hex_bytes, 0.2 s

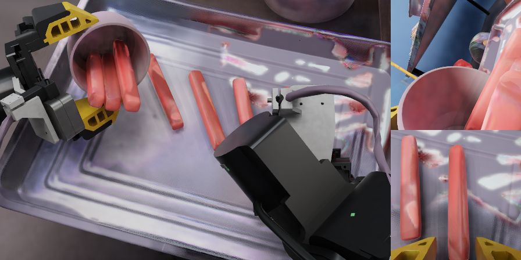R 74 562 268, 2 72 69, 100 -1 -2, 30. L -133 483 360, 91 1 41, 21 85 -48, 84. Camera 845, -5 87 49, 100 6 0

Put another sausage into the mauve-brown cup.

7FE80A85280280280FAE6800800800800800800389
